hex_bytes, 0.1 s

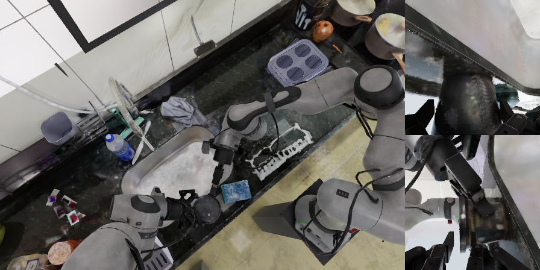R 40 946 91, -31 12 -94, 4 99 11, 26. L 3 992 23, 82 57 -1, 1 0 100, 88. Camera 1027, 0 95 32, 100 0 0

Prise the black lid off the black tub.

800800800800800800B2A805803800800800800007
